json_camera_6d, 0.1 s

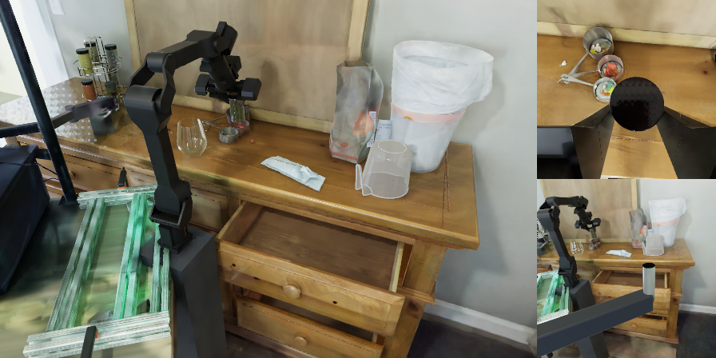R -100 -230 1095, 22 39 90, 94 16 -30, 38. Camera 591, 0 -83 -56
{"arm": {"position": [-0.100, -0.230, 1.095], "rotation": [0.259, -0.908, 0.330, 0.942, 0.161, -0.296], "gripper": 0.038}}

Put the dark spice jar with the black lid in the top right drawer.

{"arm": {"position": [-0.076, -0.186, 1.043], "rotation": [0.301, -0.884, 0.357, 0.918, 0.169, -0.358], "gripper": 0.000}}
